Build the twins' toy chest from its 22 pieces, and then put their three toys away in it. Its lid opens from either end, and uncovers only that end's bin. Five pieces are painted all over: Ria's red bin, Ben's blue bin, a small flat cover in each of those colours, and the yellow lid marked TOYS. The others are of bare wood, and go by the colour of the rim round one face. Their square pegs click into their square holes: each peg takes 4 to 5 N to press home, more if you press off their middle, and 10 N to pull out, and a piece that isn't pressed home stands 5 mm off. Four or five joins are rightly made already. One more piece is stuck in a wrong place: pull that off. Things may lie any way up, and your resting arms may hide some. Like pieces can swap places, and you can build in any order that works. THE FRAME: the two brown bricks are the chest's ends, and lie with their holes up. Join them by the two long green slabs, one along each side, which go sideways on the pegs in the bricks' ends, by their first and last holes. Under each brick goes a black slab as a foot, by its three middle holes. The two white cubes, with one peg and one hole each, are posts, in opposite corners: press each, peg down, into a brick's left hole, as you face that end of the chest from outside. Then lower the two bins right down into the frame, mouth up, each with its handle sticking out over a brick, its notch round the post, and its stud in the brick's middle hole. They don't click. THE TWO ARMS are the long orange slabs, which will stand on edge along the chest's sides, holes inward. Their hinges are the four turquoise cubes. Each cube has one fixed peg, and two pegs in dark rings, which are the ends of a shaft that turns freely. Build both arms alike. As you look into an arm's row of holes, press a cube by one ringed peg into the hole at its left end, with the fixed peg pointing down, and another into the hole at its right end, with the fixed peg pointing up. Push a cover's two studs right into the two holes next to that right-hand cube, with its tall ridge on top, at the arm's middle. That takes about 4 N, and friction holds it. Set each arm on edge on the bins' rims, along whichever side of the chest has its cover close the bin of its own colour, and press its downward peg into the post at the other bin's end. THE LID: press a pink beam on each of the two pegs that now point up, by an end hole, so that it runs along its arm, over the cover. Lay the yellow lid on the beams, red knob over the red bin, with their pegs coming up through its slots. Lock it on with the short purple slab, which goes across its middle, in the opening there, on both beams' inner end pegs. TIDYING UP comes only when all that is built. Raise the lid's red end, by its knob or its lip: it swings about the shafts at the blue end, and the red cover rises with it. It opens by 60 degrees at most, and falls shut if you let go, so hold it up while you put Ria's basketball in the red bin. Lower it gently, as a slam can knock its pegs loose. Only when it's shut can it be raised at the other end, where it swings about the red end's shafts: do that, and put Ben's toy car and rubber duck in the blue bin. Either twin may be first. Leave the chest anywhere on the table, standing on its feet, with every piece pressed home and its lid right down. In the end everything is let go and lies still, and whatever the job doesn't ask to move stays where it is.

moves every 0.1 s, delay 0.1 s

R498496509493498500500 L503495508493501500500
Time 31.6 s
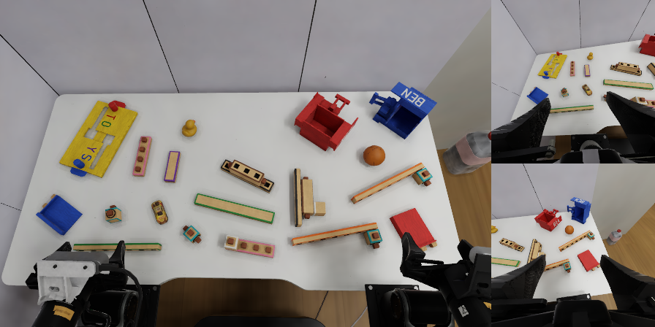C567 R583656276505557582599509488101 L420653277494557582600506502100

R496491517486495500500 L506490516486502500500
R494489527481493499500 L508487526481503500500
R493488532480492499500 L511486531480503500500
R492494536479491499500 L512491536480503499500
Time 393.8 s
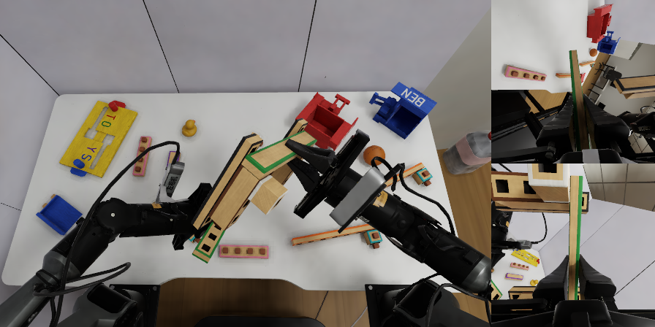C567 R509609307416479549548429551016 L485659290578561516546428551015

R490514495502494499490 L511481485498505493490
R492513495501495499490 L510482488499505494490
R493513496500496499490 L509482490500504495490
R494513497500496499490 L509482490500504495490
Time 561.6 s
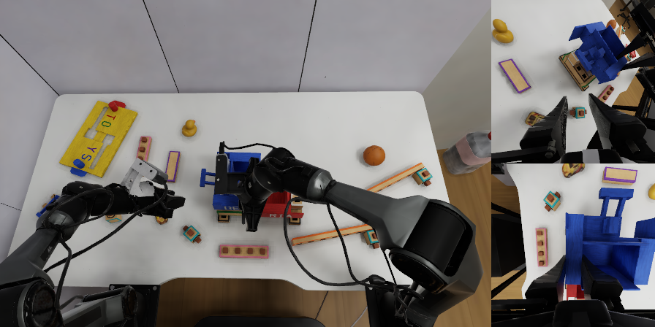C567 R493685305472596500504501600026 L452682309562574526574457447038

R500508500
R500508500
R500506500
R500503500
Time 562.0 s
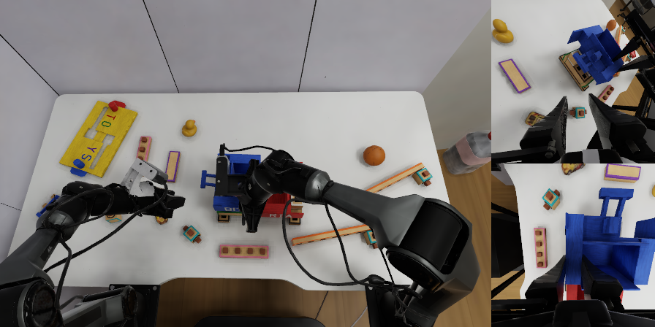C567 R493688305472596500504502600026 L452682309562574526574457447038

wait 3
R499500499
R498501498499499500490
R498501498
hold
R499500500
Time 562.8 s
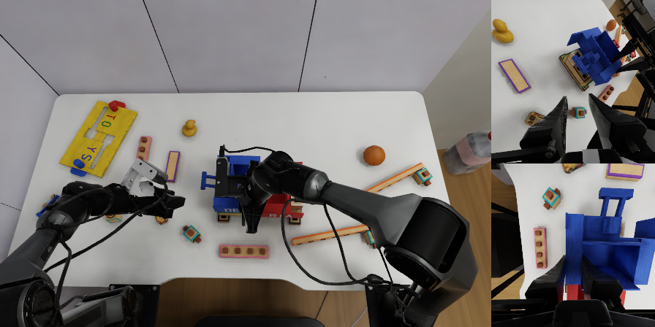C567 R493689305472596499503502600026 L452682309562574526574457447038

R499500500
R499501500
R499502500
R499502500
R500503500
R500503500
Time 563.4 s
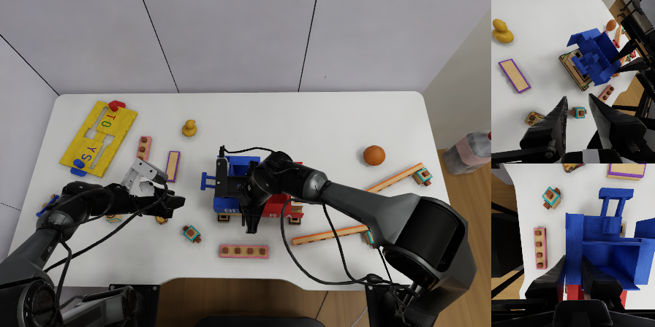C567 R493689305472596499503503600026 L452682309562574526574457447038

R500504500
R499504500
R499504500
R500506501
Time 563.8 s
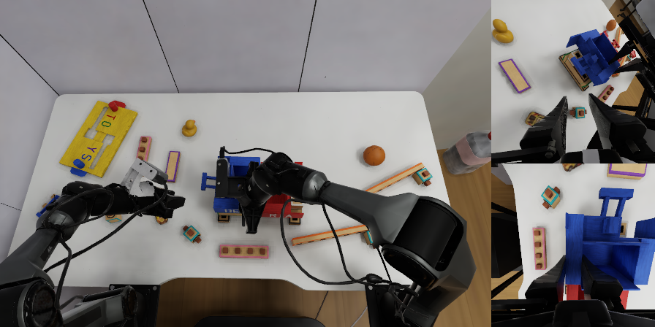C567 R493691305472596499503502600026 L452682309562574526574457447038

R501507501501501500490
R501507501
R500507501
R500508501
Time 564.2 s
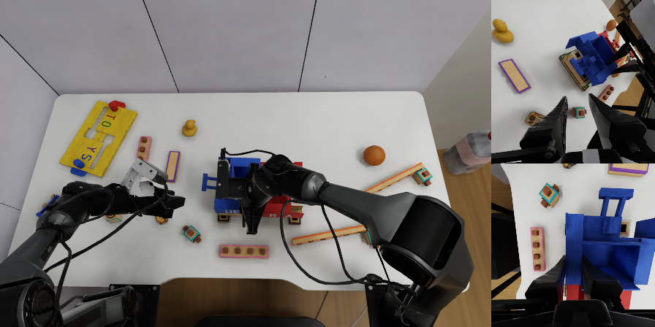C567 R493693305472596499504502600026 L452682309562574526574457447038

R500508501
R500509501
R500508500
R500506500
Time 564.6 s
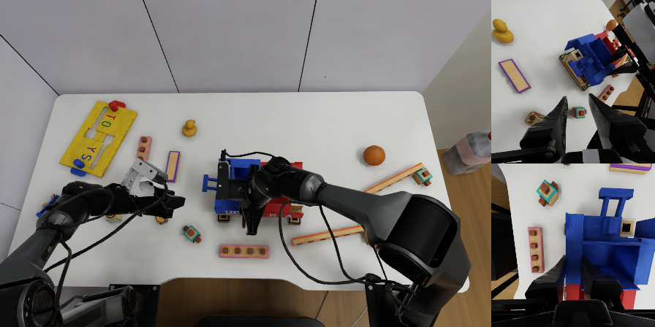C567 R493695305472596499504502600026 L452682309562574526574457447038

R501503500
hold
hold
hold
